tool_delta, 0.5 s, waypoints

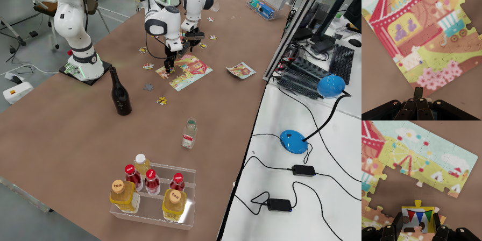R -16 820 955, -2 100 -2, -38 -2 -92, 51. L 122 823 1159, 4 100 -1, -99 4 -16, 0. Camera 873, 5 82 56, 100 -6 0

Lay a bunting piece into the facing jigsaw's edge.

R516543521504501554460 L515503524497498494501
